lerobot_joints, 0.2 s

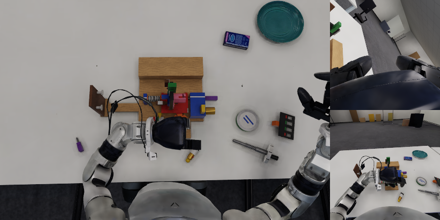R joints -14 -59 -23 -2 22 5 7, 317 -272 364, 56 83 -3, 46 -28 84, 36, tips -20 57 120, -21 108 120, -53 46 56. L joints -22 23 -30 -1 34 -51 -13, 208 -40 127, -10 -48 -87, -24 -83 49, 32, tips 8 64 124, 14 112 123, 51 52 62. Camera 147 23 832, 22 1 -98, 3 -100 0
{"right_j1.pos": -13.7, "right_j2.pos": -59.3, "right_j3.pos": -22.8, "right_j4.pos": -2.3, "right_j5.pos": 21.7, "right_j6.pos": 5.4, "right_j7.pos": 7.1, "right_grip.pos": 39, "right_thumb_x.pos": -20.4, "right_thumb_y.pos": 57.3, "right_thumb_z.pos": 120.0, "right_index_x.pos": -21.2, "right_index_y.pos": 108.4, "right_index_z.pos": 119.6, "right_middle_x.pos": -52.6, "right_middle_y.pos": 46.4, "right_middle_z.pos": 55.8, "left_j1.pos": -21.8, "left_j2.pos": 23.0, "left_j3.pos": -30.5, "left_j4.pos": -1.0, "left_j5.pos": 34.2, "left_j6.pos": -50.9, "left_j7.pos": -13.2, "left_grip.pos": 34, "left_thumb_x.pos": 8.2, "left_thumb_y.pos": 63.7, "left_thumb_z.pos": 124.1, "left_index_x.pos": 14.0, "left_index_y.pos": 111.9, "left_index_z.pos": 122.6, "left_middle_x.pos": 50.8, "left_middle_y.pos": 52.1, "left_middle_z.pos": 61.7}

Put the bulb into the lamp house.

{"right_j1.pos": -13.3, "right_j2.pos": -59.8, "right_j3.pos": -23.5, "right_j4.pos": -2.3, "right_j5.pos": 21.8, "right_j6.pos": 6.1, "right_j7.pos": 7.3, "right_grip.pos": 46, "right_thumb_x.pos": -20.4, "right_thumb_y.pos": 57.3, "right_thumb_z.pos": 120.0, "right_index_x.pos": -21.0, "right_index_y.pos": 107.8, "right_index_z.pos": 119.5, "right_middle_x.pos": -52.6, "right_middle_y.pos": 46.4, "right_middle_z.pos": 55.7, "left_j1.pos": -23.2, "left_j2.pos": 17.9, "left_j3.pos": -39.0, "left_j4.pos": 6.0, "left_j5.pos": 45.3, "left_j6.pos": -57.8, "left_j7.pos": -10.4, "left_grip.pos": 30, "left_thumb_x.pos": 8.4, "left_thumb_y.pos": 63.2, "left_thumb_z.pos": 124.2, "left_index_x.pos": 14.0, "left_index_y.pos": 112.0, "left_index_z.pos": 122.7, "left_middle_x.pos": 50.8, "left_middle_y.pos": 52.1, "left_middle_z.pos": 61.7}
